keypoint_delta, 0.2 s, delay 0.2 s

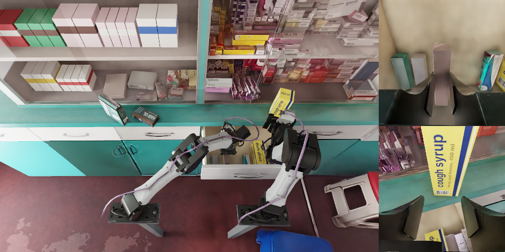R 424 900 595, 29 10 95, 96 1 -29, 69. L 188 1083 499, 2 93 37, 100 -2 -1, 24. Camera 1185, -1 85 53, 100 1 0

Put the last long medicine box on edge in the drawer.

R508503516504490502511487494 L494505497484502500498499499
